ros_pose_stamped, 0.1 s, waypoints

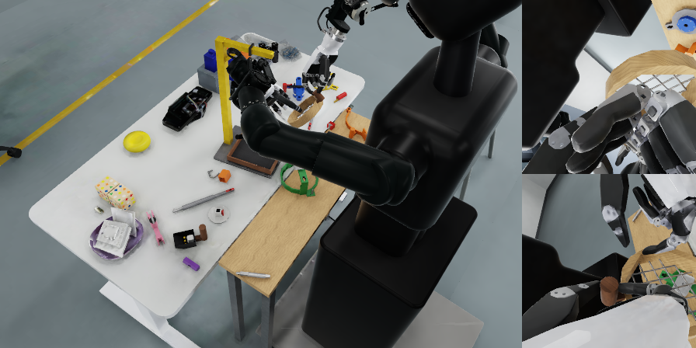R 339 -53 321, -45 77 -46, 68 -4 -73, 17, tips -15 125 191, -16 170 200, -26 128 150, -48 134 143, -69 139 137. L 354 0 288, -75 -57 -32, 64 -54 -55, 20, tips 57 135 191, 60 178 200, 60 135 146, 80 139 136, 101 145 128. Camera -145 775 1143, 40 -48 -78, -77 -64 0
right_pose: {position: {x: 0.3389, y: -0.0526, z: 0.3213}, orientation: {x: -0.721, y: -0.460, z: -0.021, w: 0.518}}
right_gripper: {position: 0.0166}
right_thumb: {thumb_x: -0.0146, thumb_y: 0.1248, thumb_z: 0.1906}
right_index: {index_x: -0.0164, index_y: 0.1697, index_z: 0.1997}
right_middle: {middle_x: -0.0263, middle_y: 0.1275, middle_z: 0.1497}
right_ring: {ring_x: -0.0477, ring_y: 0.1339, ring_z: 0.1435}
right_little: {little_x: -0.0688, little_y: 0.1393, little_z: 0.1373}
left_pose: {position: {x: 0.3543, y: 0.0001, z: 0.2876}, orientation: {x: 0.655, y: 0.481, z: -0.583, w: 0.010}}
left_gripper: {position: 0.0203}
left_thumb: {thumb_x: 0.0571, thumb_y: 0.1347, thumb_z: 0.1910}
left_index: {index_x: 0.0601, index_y: 0.1780, index_z: 0.2005}
left_middle: {middle_x: 0.0598, middle_y: 0.1354, middle_z: 0.1461}
left_ring: {ring_x: 0.0797, ring_y: 0.1393, ring_z: 0.1362}
left_little: {little_x: 0.1006, little_y: 0.1446, little_z: 0.1283}

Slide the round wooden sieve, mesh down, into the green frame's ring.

right_pose: {position: {x: 0.3391, y: -0.0529, z: 0.3210}, orientation: {x: -0.722, y: -0.457, z: -0.018, w: 0.518}}
right_gripper: {position: 0.0000}
right_index: {index_x: -0.0164, index_y: 0.1696, index_z: 0.1997}
left_pose: {position: {x: 0.3613, y: 0.0061, z: 0.2901}, orientation: {x: 0.656, y: 0.481, z: -0.582, w: 0.008}}
left_gripper: {position: 0.0256}
left_thumb: {thumb_x: 0.0571, thumb_y: 0.1355, thumb_z: 0.1908}
left_index: {index_x: 0.0601, index_y: 0.1773, index_z: 0.2003}
